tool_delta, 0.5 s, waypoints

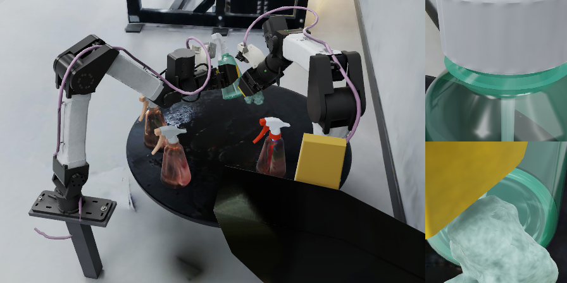R 109 643 1021, -39 80 45, 72 -4 70, 42. L 48 629 1080, 77 10 63, 59 -49 -65, 61. Camera 838, 0 64 77, 100 0 0

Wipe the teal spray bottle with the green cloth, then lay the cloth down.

R491498506502498501496 L504501500499502500495
